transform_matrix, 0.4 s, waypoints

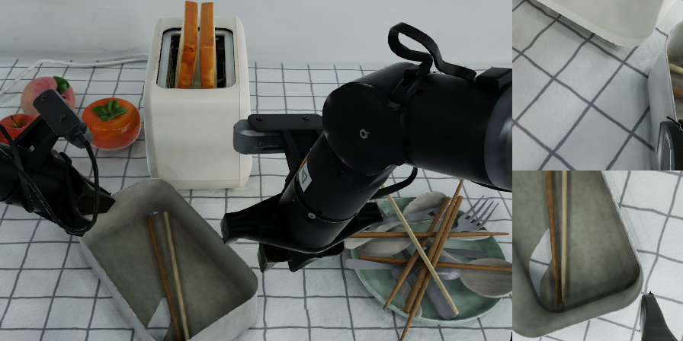R 337 -4 103, 21 25 -95, 28 -94 -19, 22. L 452 200 56, 41 -53 -74, -79 -61 1, 2. Camera 12 30 520, 73 -2 -68, -1 -100 2
right matrix: 0.938 0.278 0.209 0.337 0.223 -0.942 0.251 -0.004 0.266 -0.189 -0.945 0.103; gripper: 0.022
left matrix: 0.457 -0.790 0.408 0.452 -0.584 -0.613 -0.532 0.200 0.671 0.005 -0.742 0.056; gripper: 0.002

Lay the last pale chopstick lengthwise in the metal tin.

right matrix: 0.879 0.270 0.393 0.336 0.168 -0.947 0.274 -0.188 0.446 -0.175 -0.878 0.103; gripper: 0.023
left gripper: 0.000
